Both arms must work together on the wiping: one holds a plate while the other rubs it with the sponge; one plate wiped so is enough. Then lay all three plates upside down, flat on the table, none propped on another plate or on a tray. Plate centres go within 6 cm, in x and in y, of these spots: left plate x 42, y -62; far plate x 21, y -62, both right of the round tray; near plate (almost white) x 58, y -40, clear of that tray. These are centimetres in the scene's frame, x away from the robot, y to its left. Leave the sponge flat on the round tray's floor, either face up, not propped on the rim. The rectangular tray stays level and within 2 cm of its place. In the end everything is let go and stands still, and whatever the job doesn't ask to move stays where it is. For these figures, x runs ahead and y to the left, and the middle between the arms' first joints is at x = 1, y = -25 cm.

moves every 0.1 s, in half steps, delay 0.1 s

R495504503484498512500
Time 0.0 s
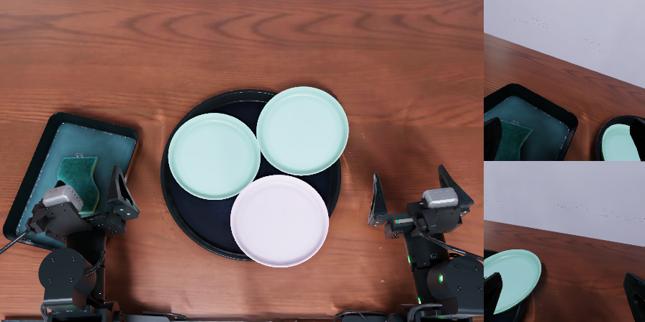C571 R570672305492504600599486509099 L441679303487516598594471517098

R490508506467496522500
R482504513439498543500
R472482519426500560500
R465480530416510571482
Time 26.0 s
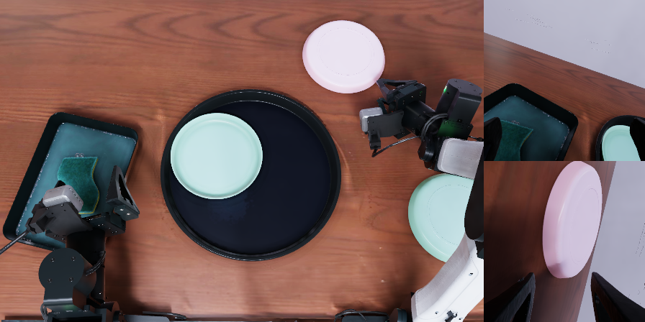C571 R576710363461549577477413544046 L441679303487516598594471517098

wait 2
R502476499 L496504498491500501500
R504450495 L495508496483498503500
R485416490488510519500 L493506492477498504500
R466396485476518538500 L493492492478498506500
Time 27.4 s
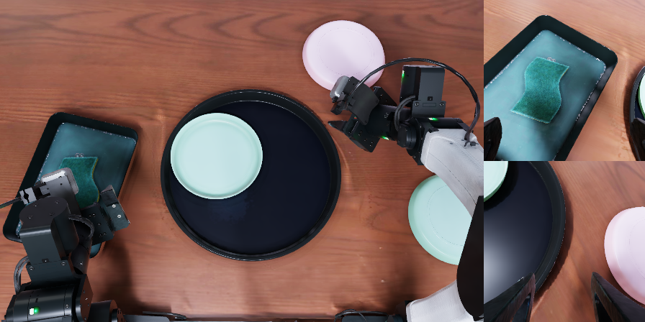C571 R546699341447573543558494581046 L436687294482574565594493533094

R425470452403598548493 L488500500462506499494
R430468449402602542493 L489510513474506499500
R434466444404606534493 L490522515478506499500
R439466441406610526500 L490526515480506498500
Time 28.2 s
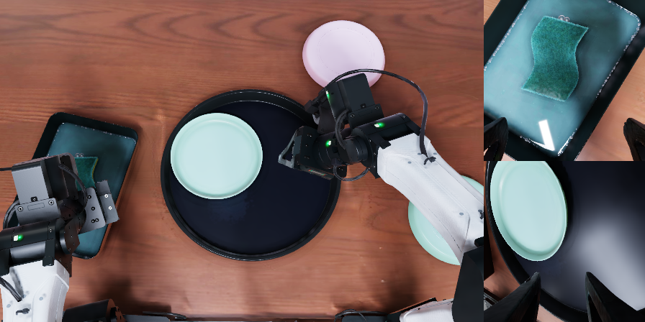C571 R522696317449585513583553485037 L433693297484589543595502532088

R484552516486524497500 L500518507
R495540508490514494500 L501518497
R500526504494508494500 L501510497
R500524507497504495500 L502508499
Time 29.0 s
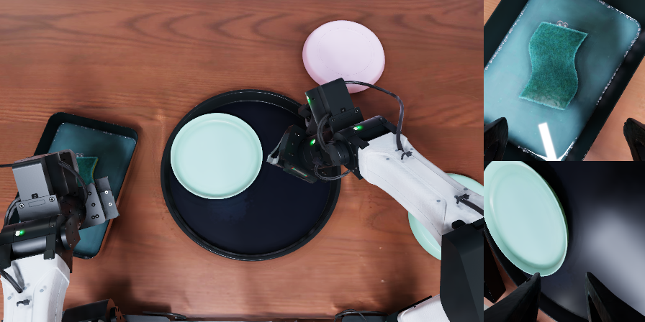C571 R520702318451586513582551473037 L433695298485589543595501531088

R499504503
hold
hold
hold
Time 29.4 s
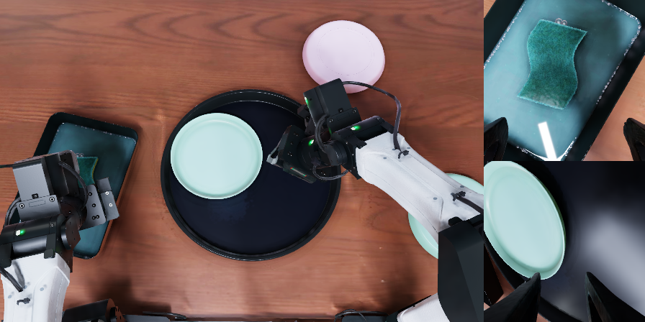C571 R520703319452587513582550473037 L433696297486590542595501531088

hold
R492512502 L490514503500506500500
R485524506 L482528506500512500500
R480540505500500500500 L476552507497522499500
R479550503 L475566508496530500500
R481552500497500499500 L483572515495530499500
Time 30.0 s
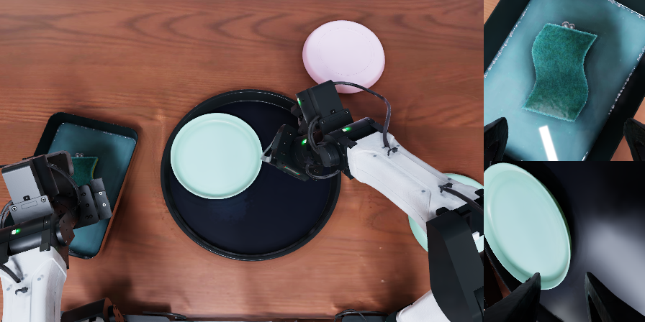C571 R516708321451586515582552475037 L427703300487589544596501526088

R483550499497500499500 L495574519496528498500
R486540499497502499494 L502560520496520498500
R487534498497502499494 L505550513496512498500
R490528499497502499492 L505536513499506498500
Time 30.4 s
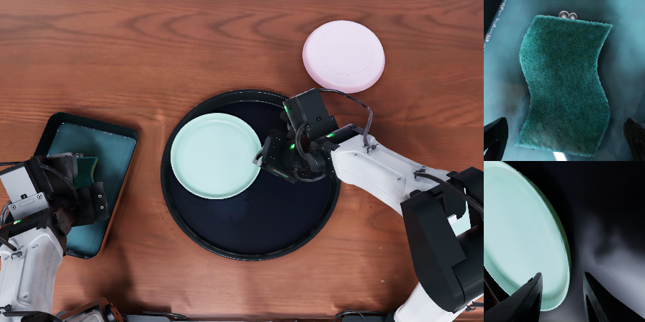C571 R513715322450585515582552475031 L425713304492589544599501516088

R492526498497502499494 L504530511
R492524498499502498492 L505528509
R492524498499500498495 L506526510
R498518497496500498491 L508518505496502498492
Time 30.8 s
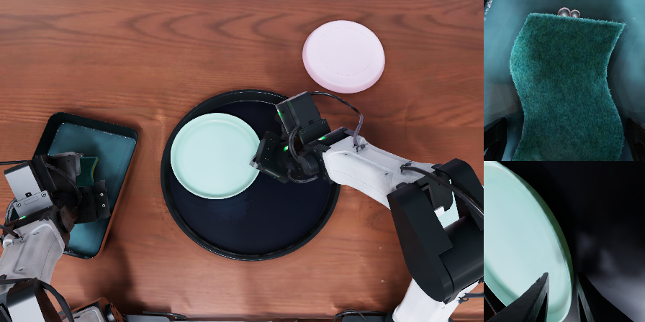C571 R510718323450585516582552475021 L424718306491589545599501516088

R502512496496500498493 L507510500496502498492
R502504499 L508504502
L507502503
L507502503
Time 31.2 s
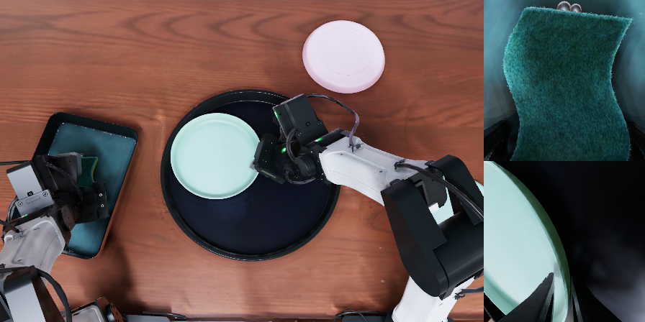C571 R510719322451586515582552475015 L424719306492590544599501516081

L507502503
R502500499500502500486 L504500502500500500460
R502500499500502500486 L502498503502500499460
L501500502500500500460
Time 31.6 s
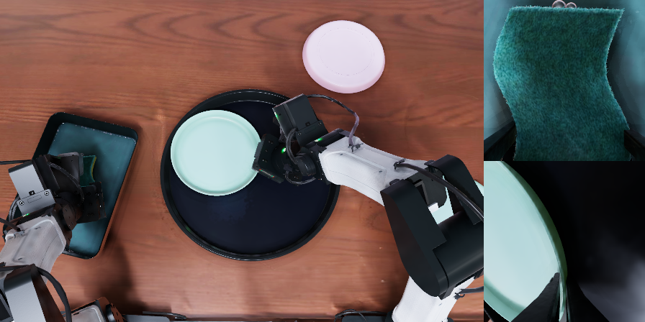C571 R510720322451586515582551475006 L425719306492590544599501515064

L501500502500500500460
L500500500500498500460
R500480500 L500474500
R500462500 L500450500
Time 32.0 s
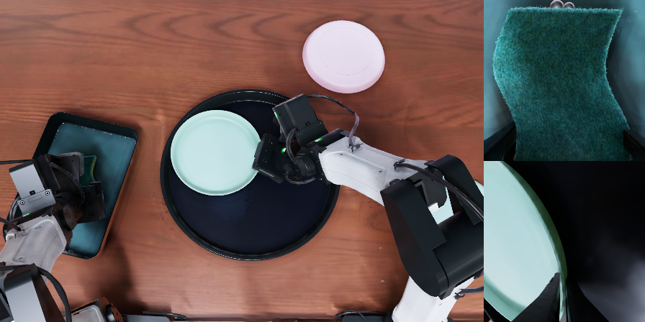C571 R510720322451586515582551475005 L425719306493590543599501515063

R498432501501500506496 L495406508
R493402509505500513496 L488370523509500504490
R488394519510500520496 L499350545513506506490
R480392528514498524496 L515350552509514507490
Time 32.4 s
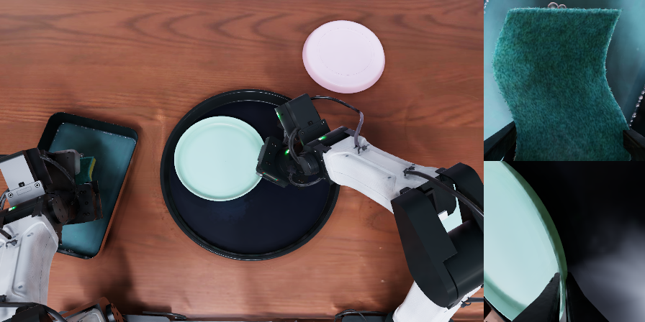C571 R512716319453588511583548471005 L427708303495593538599499514063

R481414527513498522496 L554374563498530504490
R484436521510498517496 L580394571490542506490
R485450518508498514496 L603418571484550507490
R488452519510498513496 L613432561481550511490
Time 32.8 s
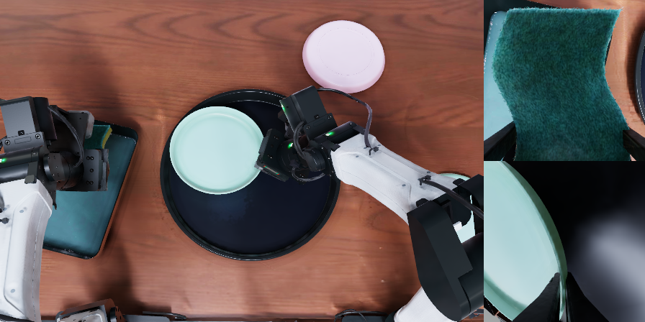C571 R511709320448585512580553472005 L441687313505595530599498490063

R488452519510498513496 L619438548483552515490
R488452519509498511496 L621442540484552516490
R490458518509498511496 L613454526487546517490
R491470512507498508496 L606466518491542517490
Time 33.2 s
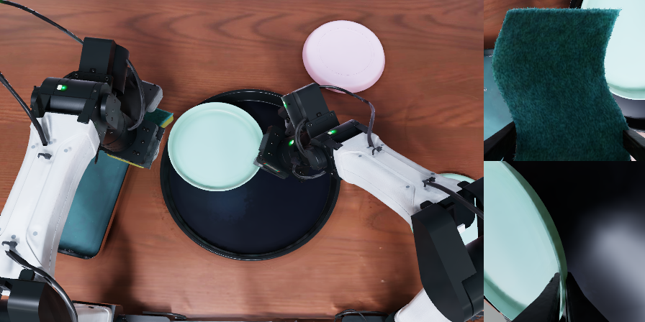C571 R510705322445582514578557474005 L465679319508599514591499459063

R496488505 L581490508495530515490
L562506503500518512490
L538522498501506509490
L527528498502500508490
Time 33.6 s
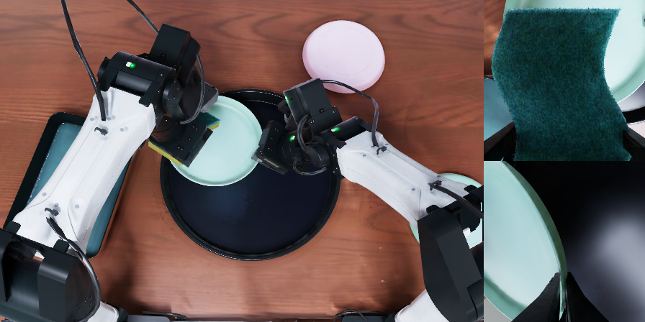C571 R509703322444581515577558475005 L479680318505600508583500444063

L510522501503496505490
L496518498500494507490
L488510500500494507490
L490506503501496506490
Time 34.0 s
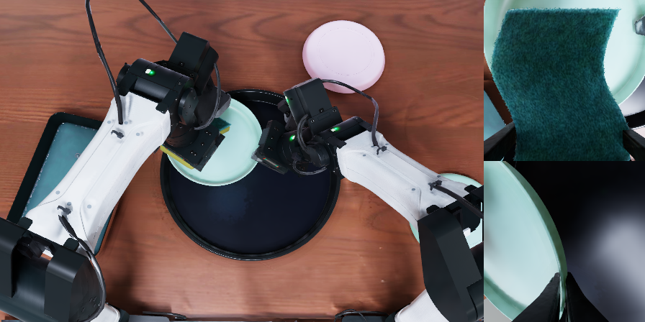C571 R509703322444581515577558475005 L481682318505599509583501445063

L490506503
L492506502
L491506501
L494504501
